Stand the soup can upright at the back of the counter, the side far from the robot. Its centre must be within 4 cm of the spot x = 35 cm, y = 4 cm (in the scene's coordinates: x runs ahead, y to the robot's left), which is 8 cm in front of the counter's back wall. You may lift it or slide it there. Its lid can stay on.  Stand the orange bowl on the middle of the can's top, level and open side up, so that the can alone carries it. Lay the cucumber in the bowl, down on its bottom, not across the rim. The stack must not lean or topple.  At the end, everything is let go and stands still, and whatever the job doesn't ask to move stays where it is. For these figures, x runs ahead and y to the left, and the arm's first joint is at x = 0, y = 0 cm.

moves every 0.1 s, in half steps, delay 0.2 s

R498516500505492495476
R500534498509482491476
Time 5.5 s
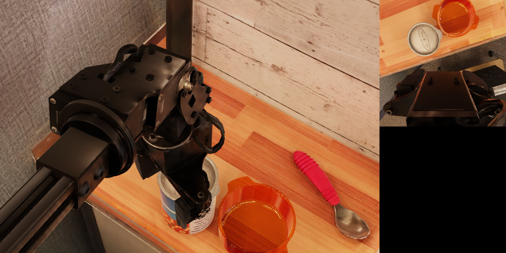C556 R493614315499600504445497583056

R499546494510474488488
R497552492512472486500
R497554490514472486500
R497554490514470486500
R497556492512472486500
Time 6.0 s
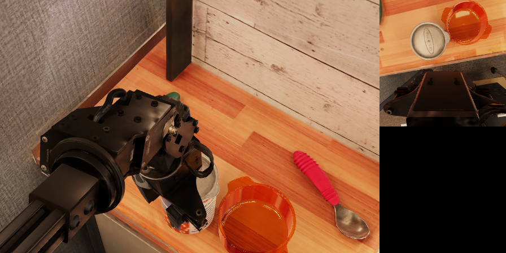C556 R492624316506598517429493570033

R497552494508478489500
R497542492505482491500
R499536494505482491500
R499534496505484493500
R499530496503486493500
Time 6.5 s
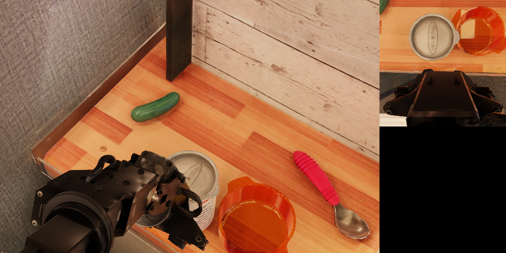C556 R492633316512595529417494556033

R501526494501488496500
R501518494499492496500
R503516495501494496500
R504518497503490493500
R504520497503490493500
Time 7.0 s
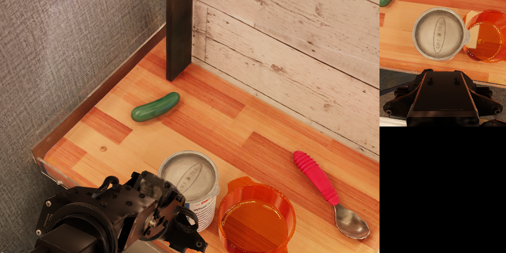C556 R491638317513593535412495546033

R503518495501490496500
R503512492
R503508492
R503506492
R503506492
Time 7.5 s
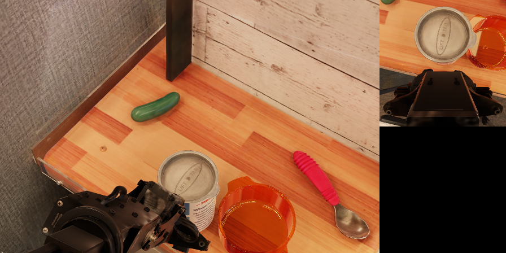C556 R491640318513591539408496540033

R503506493
R503506492
R501504496
R502500498
hold
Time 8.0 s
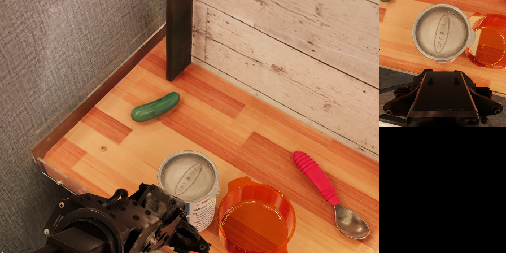C556 R492641317513591538408497540033

hold
R503502508502498498500
R505502520
R505504523
R504500530
R505500538502504500500
R504504542502508500500
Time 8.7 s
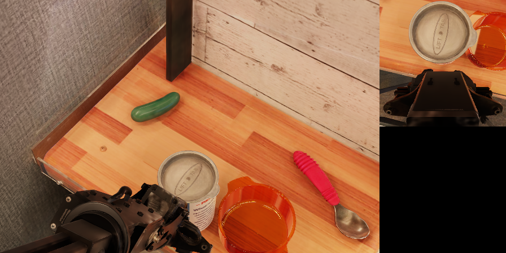C556 R492643319514592537409497540033

R505512546502510498500
R505516550502512500500
R507516551500516500500
R514512553500520498500
R518506552500520498500
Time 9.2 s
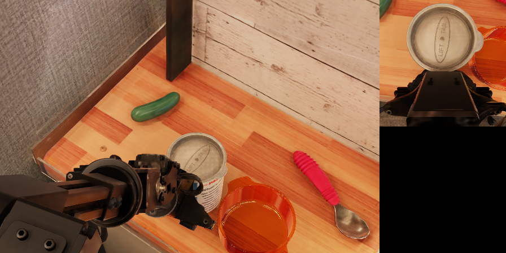C556 R495645328519592535415497552033

R521502545498520500500
R515498532500512500500
R514498526500512500500
R518498524500514500500
R518498524500514500500
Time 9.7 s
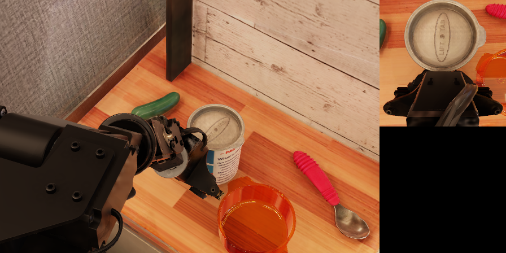C556 R500647339525592532424497565033

R515498518500512500500
R510498513500508500500
R512496512500508500500
R514496512502510500500
R516496514502508500500
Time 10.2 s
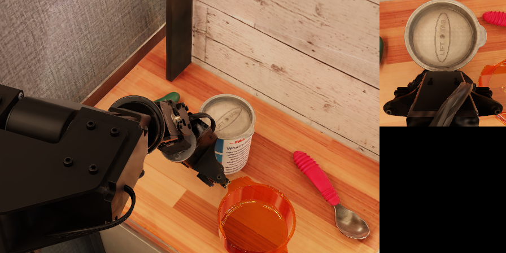C556 R502647342526592530429497570033

R516498512500508500500
R514496510500506498500
R507498505
R505498505
R505498503
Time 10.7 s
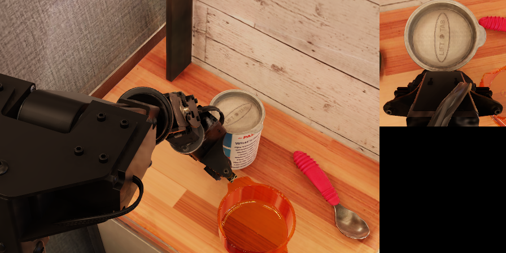C556 R504647344527592529433497574033

R505498503
R505496505
R502498502
hold
hold
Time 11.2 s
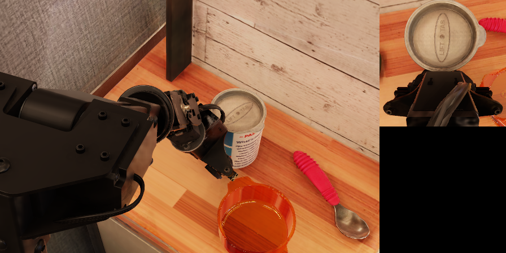C556 R505646344528591529433497574033

hold
R493486495495492505500
R486474488489482508500
R486466484487478508500
R487460482487476510500
R496468474487474510500
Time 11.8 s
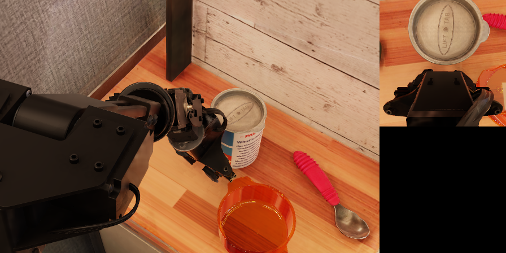C556 R502644341521595522425501566033

R504474469487474510500
R511482464486476512500
R515486465487478510500
R511490478493490505500
R508490483495490505500
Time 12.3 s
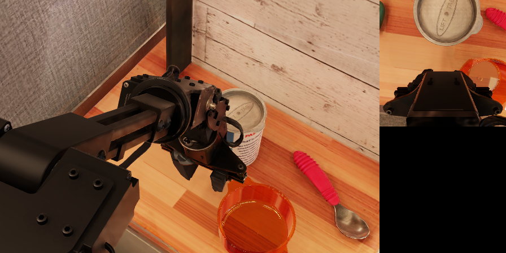C556 R502640334507599512412501547033

R508490483495484507500
R510492482495488507500
R506492485495490505500
R503494493
R503494493500496502500
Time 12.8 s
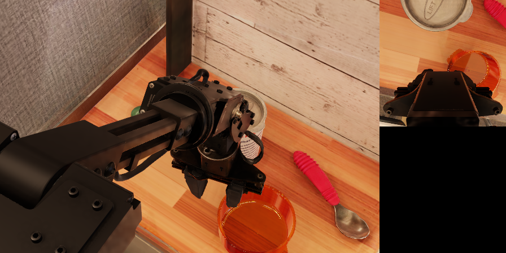C556 R505639328501600503407500536033

R503494490498492502500
R505494489496490503500
R505494489497492505500
R503494493
R502496500
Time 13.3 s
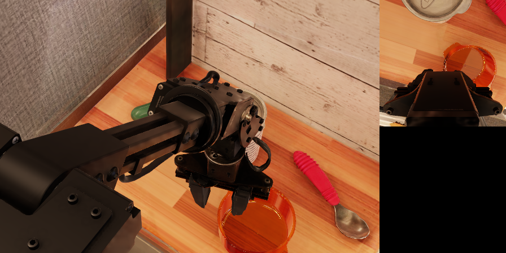C556 R506638325498600499405499530033

R500496502
R498496502
hold
hold
hold
hold
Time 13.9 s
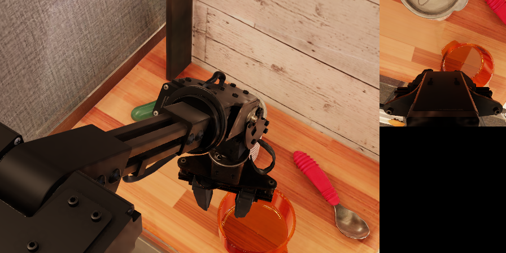C556 R506638325498600499405498530033

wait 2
R498518498498498500500
R496536499
R494548499
R493556497
R493540493
R493528493496498503500
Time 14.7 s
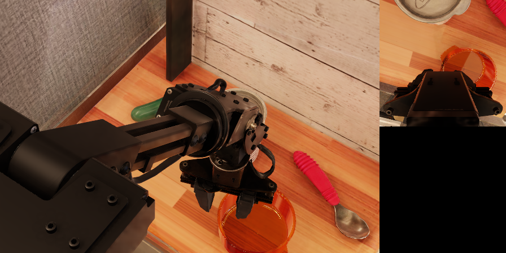C556 R507642326499600501405499530033

R496524499
R493520497
R493512497
R493508497498498500467
R495508497498498500467
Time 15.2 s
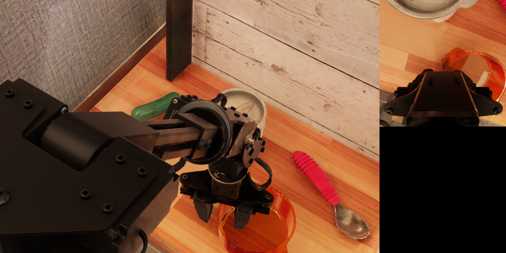C556 R506647326498600500405498530033

R495508497498498500482
R495508497
R496508499
R496506499
R498488498
R498470500
R498464502502500500496
R503462506
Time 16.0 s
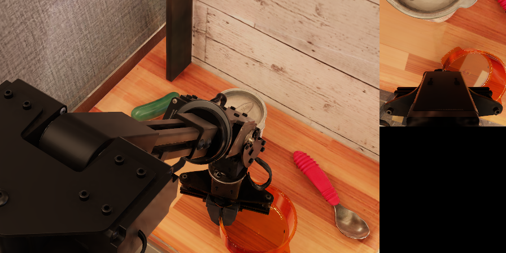C556 R506646325498600499405498530004

R503474504
R503486506
R503492506
R503492504
R501494504
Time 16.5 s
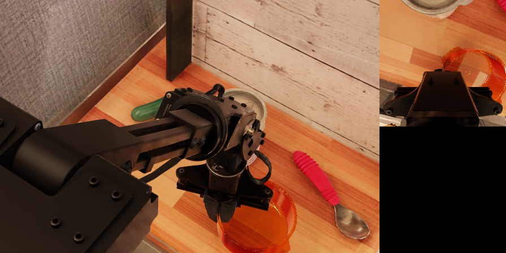C556 R505642325497600499404498530004

R501494504
hold
hold
hold
hold
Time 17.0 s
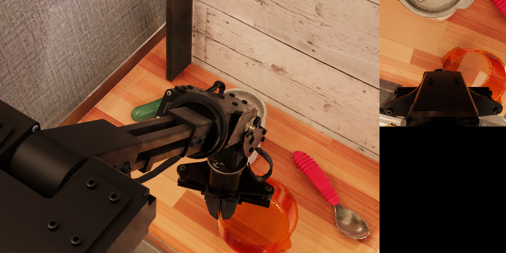C556 R506641325498600499404498529004

R501484508500506498496
R500468514500514498496
R500448526502524498496
R503432532502530498496
R504430540501532496496
R502436542501532496496
R502456552501530496497
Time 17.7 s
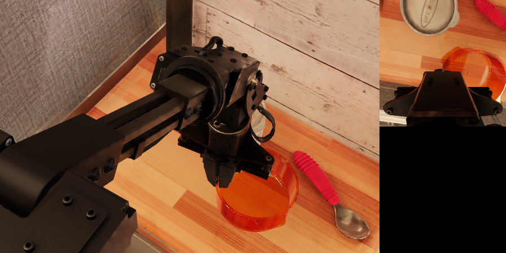C556 R506628332497600500414498551004

R505472560499532496496
R501492564498530498496
R501510564496526499496
R501514548496518499497
R501514538496514499497
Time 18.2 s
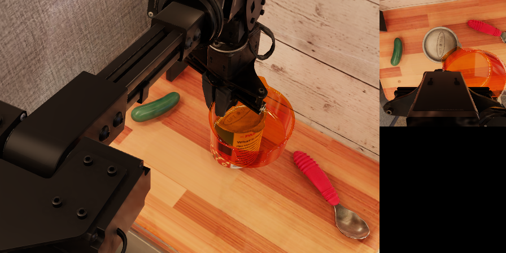C556 R506619347499600502432498573004

R503512534496514499497
R502514530496512499497
R502512526498510498497
R501510520498508498497
R500510514496506499497
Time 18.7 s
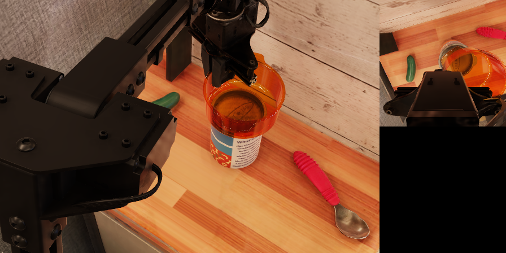C556 R506621356500600502441498581004

R501514510498506498497
R503518510
R503518510
R503518510500504498497
R503514506
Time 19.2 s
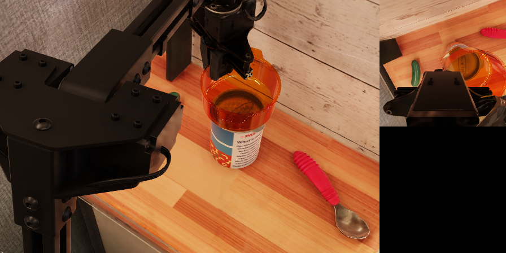C556 R506622358499600500444499583004

R503510504
R503506504
R503506504
R503506504
R502508502
R502506502
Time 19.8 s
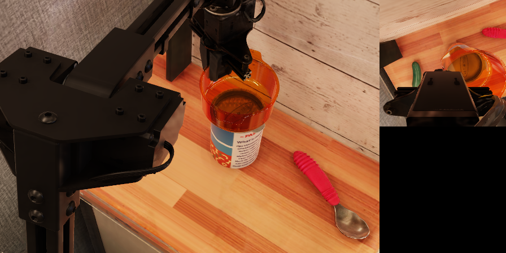C556 R506624359499600500445499583004

hold
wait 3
R502504498
R502508498
R503510495496500501497
R503510495
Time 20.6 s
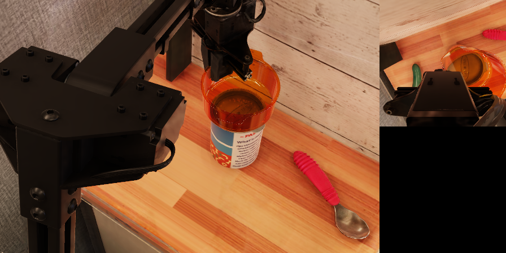C556 R507624359501600502445499584004

R503512493
R505512491
R505508493
R503504495
R503504495496500503514
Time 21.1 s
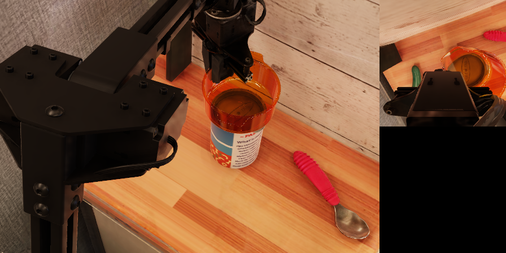C556 R507625360501600501445500583004

R501504494496500503513
R503504493498500502509
R503504493
R503500495
R501500496
